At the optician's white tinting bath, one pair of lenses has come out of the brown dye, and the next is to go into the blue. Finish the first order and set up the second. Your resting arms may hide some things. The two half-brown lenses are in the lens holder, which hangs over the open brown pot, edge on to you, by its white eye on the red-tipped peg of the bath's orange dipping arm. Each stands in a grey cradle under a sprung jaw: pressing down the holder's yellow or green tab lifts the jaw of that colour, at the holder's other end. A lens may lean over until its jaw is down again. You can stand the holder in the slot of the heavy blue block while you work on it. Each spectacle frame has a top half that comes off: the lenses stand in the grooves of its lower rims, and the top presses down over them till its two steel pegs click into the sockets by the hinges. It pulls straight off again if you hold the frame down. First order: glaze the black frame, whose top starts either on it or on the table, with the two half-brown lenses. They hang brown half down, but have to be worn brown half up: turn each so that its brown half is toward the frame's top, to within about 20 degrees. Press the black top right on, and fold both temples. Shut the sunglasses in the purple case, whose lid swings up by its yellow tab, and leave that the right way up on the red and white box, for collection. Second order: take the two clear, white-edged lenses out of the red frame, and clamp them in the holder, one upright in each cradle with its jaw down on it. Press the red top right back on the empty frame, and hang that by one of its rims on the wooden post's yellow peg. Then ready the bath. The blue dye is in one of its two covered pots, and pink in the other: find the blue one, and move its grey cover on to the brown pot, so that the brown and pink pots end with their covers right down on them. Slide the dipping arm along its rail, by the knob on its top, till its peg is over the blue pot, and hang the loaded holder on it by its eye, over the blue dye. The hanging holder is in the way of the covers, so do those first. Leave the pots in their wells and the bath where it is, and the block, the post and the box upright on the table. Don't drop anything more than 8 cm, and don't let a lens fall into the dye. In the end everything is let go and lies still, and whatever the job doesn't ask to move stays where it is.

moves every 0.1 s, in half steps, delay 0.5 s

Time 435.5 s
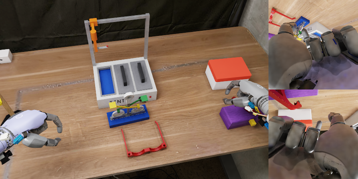C552 R593689386464589527451507413024e637643252 L442674339542591503496498600017e408620216

hold
R496500499
hold
hold
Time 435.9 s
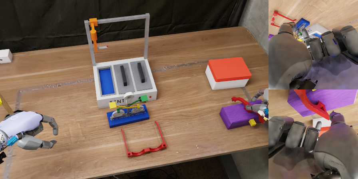C552 R615693381483594531423507436029e635645248 L440673337542591502497499600017e408621215

hold
hold
R499508504
R499516506500504500500
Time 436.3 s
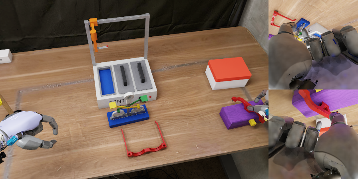C552 R615693381484593532422508437029e634646249 L440673337542591502497499600018e408621215

R496532511500506500500
R492542517500508502500
R493538515498508502500
R493526513
R494510509500502500470
R497504504500500500470
R500500502500500500494
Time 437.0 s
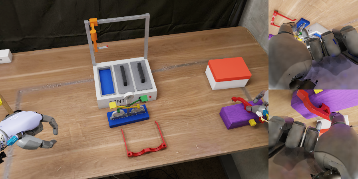C552 R615697382485593533420508440029e632648250 L440673337542591502497499600018e408621215

R500500500500500500494
R500500500500500500494
hold
hold
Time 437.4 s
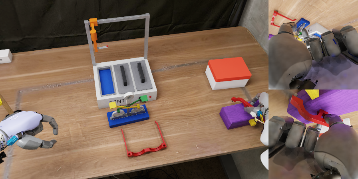C552 R614701384486594532418507443010e629651253 L440673337542591502497499600018e408621215

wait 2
R500474500
R500450500
R480450496502494498494
R460472486502488500494
R418478463498474500494
R386468450498462500494
R367460444500456500494
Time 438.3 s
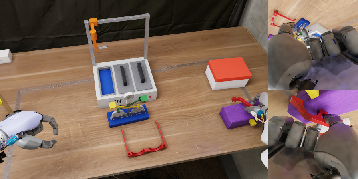C552 R614698384485594532418507443010e630651253 L440673337542591502497499600018e408621215

R367464440498458500494
R367474440498458500494
R363482441500456500494e513484505
R363500441498456500494e508490512
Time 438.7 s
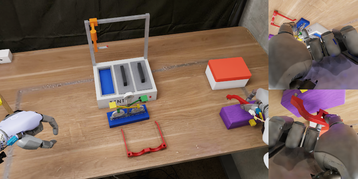C552 R600689379481593530429508430010e634646252 L440673337542591502497499600018e408621215

R365512441498458500494
R365526443498458500494
R362534445500456502494
R364550445500458502494
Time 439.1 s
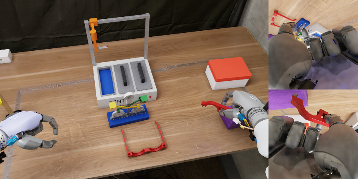C552 R577683370474593525449508415010e639641251 L440673337542591502497499600018e408621215

R370560448500458500494
R370562447498458500494
R373560451498460500494
R405546464498472502494
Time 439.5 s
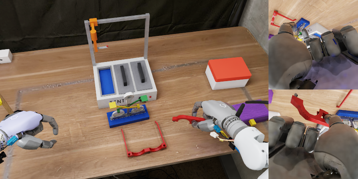C552 R550686359468593515476508403010e639641256 L440673337542591502497499600018e408621215

R436530474500480502494
R471514490500490500494
R491504496
hold
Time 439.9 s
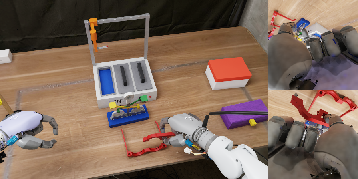C552 R524697349465593506505508400010e634646263 L440673337542591502497499600018e408621215

hold
hold
R498508500
R498516502498500500494
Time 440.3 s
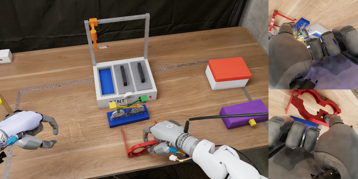C552 R513702344464593501517508402010e630650268 L440673337542591502497499600018e408621215

R498518500
R498514500
R498512500
R500512500
R498514498
R498518498
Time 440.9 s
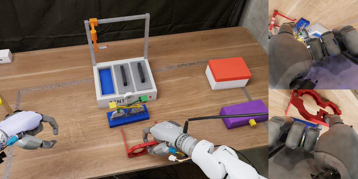C552 R513704345464593500517507402010e629651268 L440673337542591502497499600018e408621215

R498516498
R500516498
R498508498
R500506498
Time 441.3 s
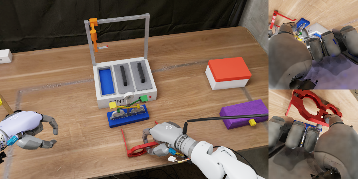C552 R513707345464593500517507402010e628651268 L440673337542591502497499600018e408621215

R501506496
R501504496
R501504496
R501506496
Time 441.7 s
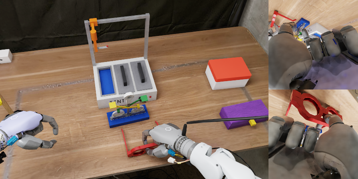C552 R513708345464593501517507402010e628652267 L440673337542591502497499600018e408621215

R501504496
R501504496
R500504498
R500504498
R500504498
R500504498
R500504498
R500504498
R500504498
R500504498498500500522 L523506499500494498506
R500504498498500500522 L546512497503488496506
R511474498500500500513 L577522492503484495506
R518432504 L593528493503480495500
R525442505506506493505 L633546497502482492500
R526466503505510485505 L661562503502484492500
R537472491503518468513 L685572506502488492500
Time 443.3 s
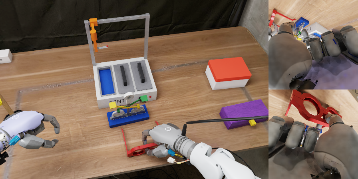C552 R513710344465594499517505402024e629651267 L444673338542591505492498600022e410623212

R545464489503524456512 L696572512502488492500
R513462488503514478506 L629540506502496492500
R517470487501514476512 L619530508502498492500
R552470494505524458512 L618546520503490496500
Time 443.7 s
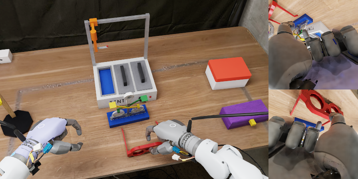C552 R517702345469595502514507401028e630650268 L462680339543589514479495598025e415630208

R562470505505522458516 L619544508499494494505
R577480512502520460512e429550408 L587530504499498494505
R595488534505514468512e460534396 L536512505
R629510537500518471508e508502432 L512506500
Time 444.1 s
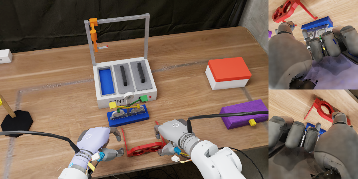C552 R528698343498600507501507400045e623655271 L492693342543588519470494595025e425647215

R641510558503512476510
R643510570504504482507
R649510578507502485510e587440496
R649508580507500487508e576438489
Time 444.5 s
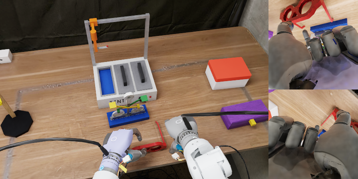C552 R539693345524597509493511401061e615660268 L509699343546587520468495594029e436656219

R650514576505500487510
R651510578505502485508
R646512573505500485510
R642510572505500487507
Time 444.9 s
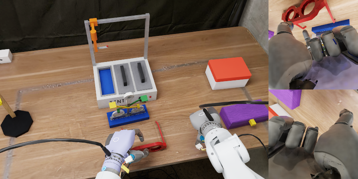C552 R568697358538592509490513401075e626653262 L510700343546586520467495594029e437657219

R607508553502500490506
R574500538504500493500
R533498519
R513496507
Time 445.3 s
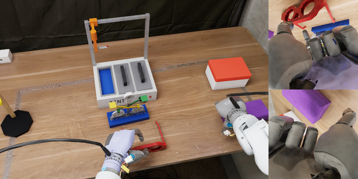C552 R595701372545588511493516401088e638642262 L509700343546586521467495594029e437657220

R500496502
R499494504
R499494504
R499494504
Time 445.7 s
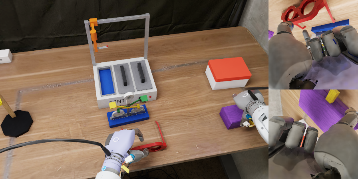C552 R611703379550586512494517402092e642637263 L509700343546586521467495594029e437657220

R500496502
hold
hold
hold
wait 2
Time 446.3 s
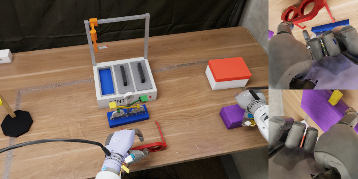C552 R611703380550586512494517402093e642636263 L509700343546586521467495594029e437657220

L504506503
L507514506
L517526508500502500500
L523536507500504500500
L519532506
L514524503498504500500
L510510502500504500469
L506502499500502500469
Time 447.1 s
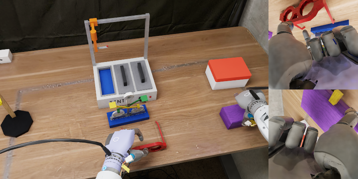C552 R611703380550586513494518402093e642636262 L510702345545587521467494594029e438658221

L507500497500500500494
L505500497498500500494
L505500497498502498494
L505500497
